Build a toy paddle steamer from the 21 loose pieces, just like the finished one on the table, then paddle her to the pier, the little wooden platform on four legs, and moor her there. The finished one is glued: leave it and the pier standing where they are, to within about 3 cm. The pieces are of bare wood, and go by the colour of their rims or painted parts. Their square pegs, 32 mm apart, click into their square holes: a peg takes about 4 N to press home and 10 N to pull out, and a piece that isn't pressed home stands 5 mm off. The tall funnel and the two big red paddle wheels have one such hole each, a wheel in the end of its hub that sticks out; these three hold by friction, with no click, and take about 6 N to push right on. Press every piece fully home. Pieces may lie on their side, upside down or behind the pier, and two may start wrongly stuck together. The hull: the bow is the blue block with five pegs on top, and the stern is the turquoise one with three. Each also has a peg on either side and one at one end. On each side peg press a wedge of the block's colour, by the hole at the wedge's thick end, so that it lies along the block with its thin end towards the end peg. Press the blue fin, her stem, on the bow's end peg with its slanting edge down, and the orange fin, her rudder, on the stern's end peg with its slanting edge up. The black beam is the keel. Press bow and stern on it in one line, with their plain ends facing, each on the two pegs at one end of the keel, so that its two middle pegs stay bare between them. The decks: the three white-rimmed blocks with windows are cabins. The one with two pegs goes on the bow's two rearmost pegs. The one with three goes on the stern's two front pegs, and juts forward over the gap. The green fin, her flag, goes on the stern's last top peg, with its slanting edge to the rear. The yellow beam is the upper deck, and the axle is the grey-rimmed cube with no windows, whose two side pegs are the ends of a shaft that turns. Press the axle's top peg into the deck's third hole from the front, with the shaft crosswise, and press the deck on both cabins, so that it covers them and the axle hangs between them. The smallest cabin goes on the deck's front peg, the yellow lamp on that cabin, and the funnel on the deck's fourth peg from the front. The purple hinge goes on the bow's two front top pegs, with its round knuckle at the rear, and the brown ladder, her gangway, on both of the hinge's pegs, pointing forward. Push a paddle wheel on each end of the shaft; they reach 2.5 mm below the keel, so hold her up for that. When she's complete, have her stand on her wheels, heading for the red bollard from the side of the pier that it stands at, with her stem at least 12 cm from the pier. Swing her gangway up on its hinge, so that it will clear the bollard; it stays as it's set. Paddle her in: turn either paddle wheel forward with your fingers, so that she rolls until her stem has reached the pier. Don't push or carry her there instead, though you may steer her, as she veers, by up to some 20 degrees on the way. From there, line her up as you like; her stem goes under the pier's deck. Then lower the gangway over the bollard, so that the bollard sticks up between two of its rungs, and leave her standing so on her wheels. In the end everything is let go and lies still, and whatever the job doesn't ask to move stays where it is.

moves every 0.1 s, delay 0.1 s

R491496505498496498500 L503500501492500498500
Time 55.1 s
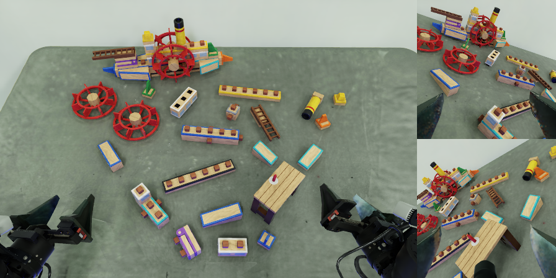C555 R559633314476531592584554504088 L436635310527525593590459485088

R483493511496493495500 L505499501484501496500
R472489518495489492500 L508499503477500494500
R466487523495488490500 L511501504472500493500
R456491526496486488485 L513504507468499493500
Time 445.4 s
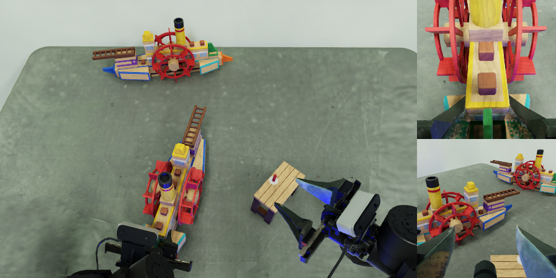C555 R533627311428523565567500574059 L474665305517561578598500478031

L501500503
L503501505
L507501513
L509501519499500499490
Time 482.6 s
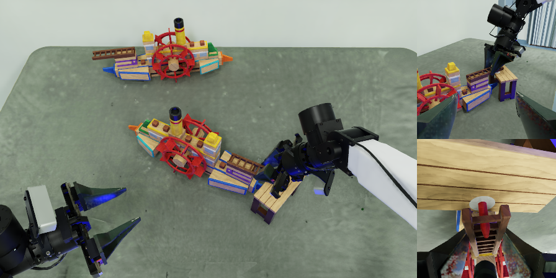C555 R525657336440577521454488412032 L466625302584516551552499415059

R499502501504500505490
hold
hold
hold
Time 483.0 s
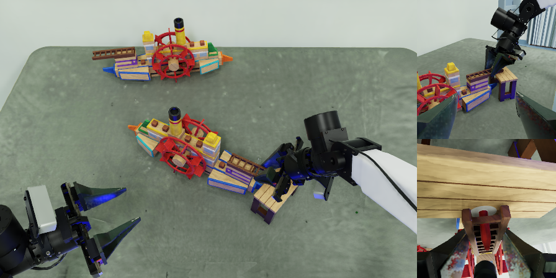C555 R525657336437574523455489412032 L466625302584516551552499415059

hold
R499500501500500500517
R499500501500500500517
R500500501500500500515
hold
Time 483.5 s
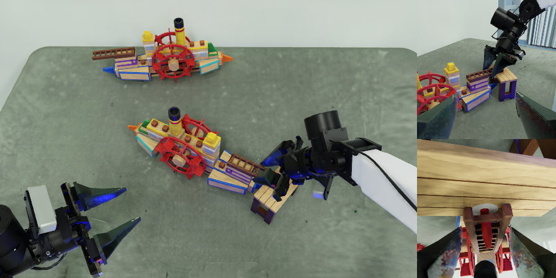C555 R525657336436573524455489412047 L466625302584516551552499415059

hold
hold
hold
R510490495501499499500
R519479492503498498500
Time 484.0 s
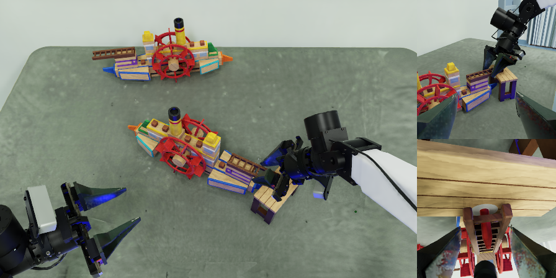C555 R525657336436574523455489412047 L466625302584516551552499415059

R521473489511492496500
R518476487518485493500
R512483486525479489510
R508488487530475486510
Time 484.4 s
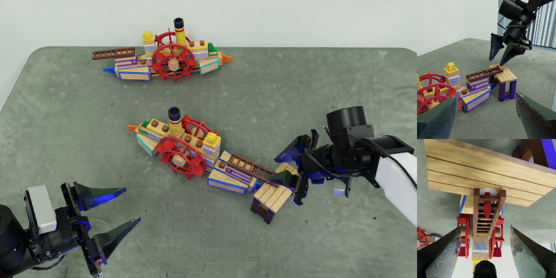C555 R533647332437573528468509406051 L466625302584516551552499415059

R507490489534474483509
R507490491536473482500
R507490492537474481500
R507490493537474480500
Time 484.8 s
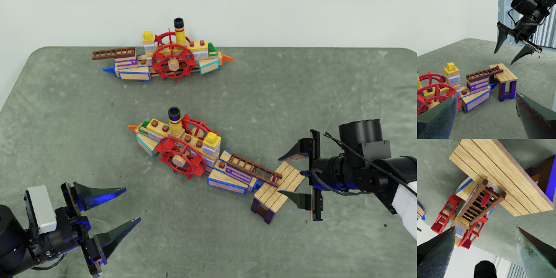C555 R535645327440571536499545411059 L466625302584516551552499415059

R508490494537475478500
R508490494536475477500
R508491494536476476500
R508492494536476475500
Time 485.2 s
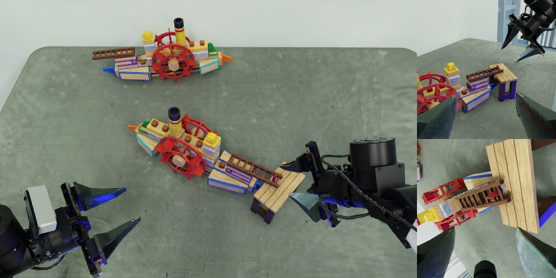C555 R537642322443567548542574448059 L466625302584516551552499415059

R508492495536477474500
R508491496536477474500
R508491496536478472500
R508491496536479471500
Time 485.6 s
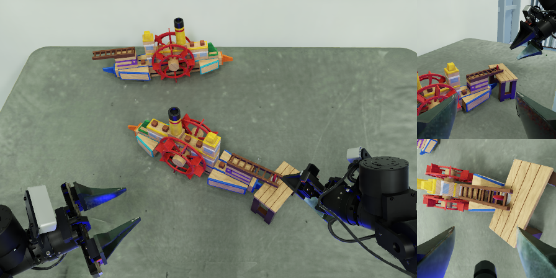C555 R540641319447561559573568495059 L466625302584516551552499415059

R509491497536481471500
R509491497535482471500
R508491497532484471500
R507491498530486472500
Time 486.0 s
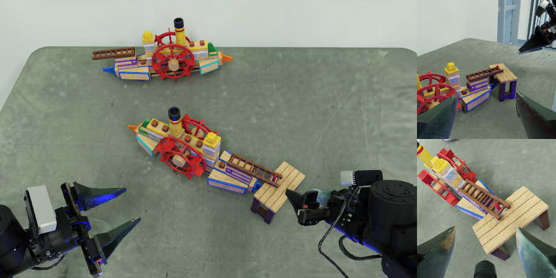C555 R543639316450553569587534536059 L466625302584516551552499415059

R506493499526489477500
R505493500522491481500
R504493501514495488500
R502493502508498495500
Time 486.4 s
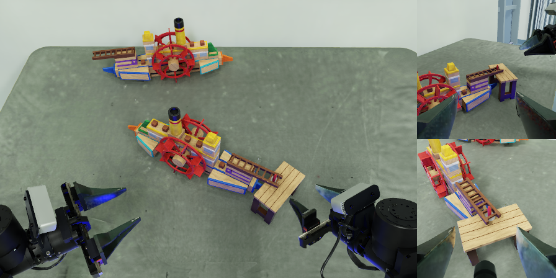C555 R544639315453547575586503551059 L466625302584516551552499415059

R501494502504500498500
R501494502503500499500
R501494502503500500500
R501495502503500500500
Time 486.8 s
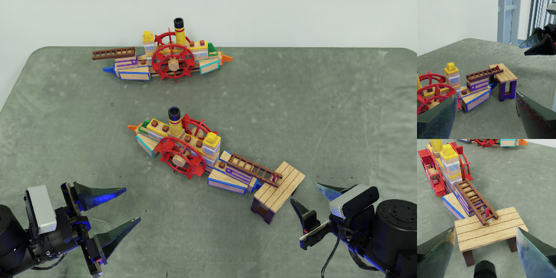C555 R545638316454547576586501551059 L466625302584516551552499415059

R499495501
R499497501
hold
hold
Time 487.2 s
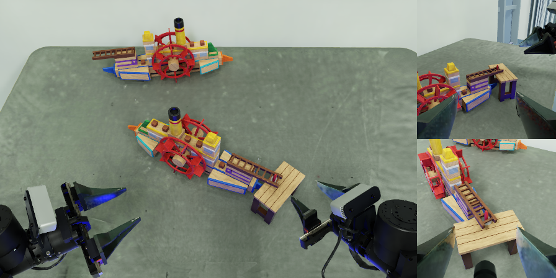C555 R545637316453545576586500552059 L466625302584516551552499415059

hold
hold
hold
hold
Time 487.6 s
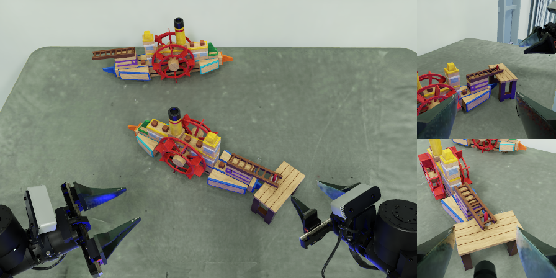C555 R545637316454545577586500552059 L466625302584516551552499415059

hold
hold
hold
hold
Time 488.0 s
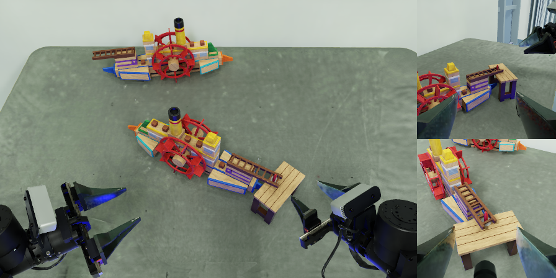C555 R545637316454545577586500552059 L466625302584516551552499415059

hold
hold
hold
hold
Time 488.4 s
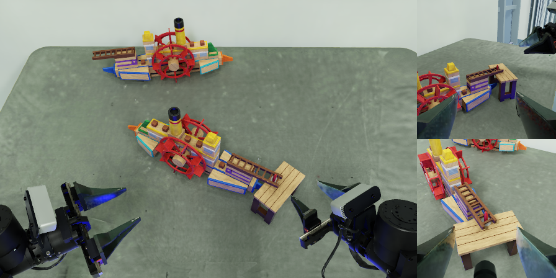C555 R545637316454545576586500552059 L466625302584516551552499415059

done
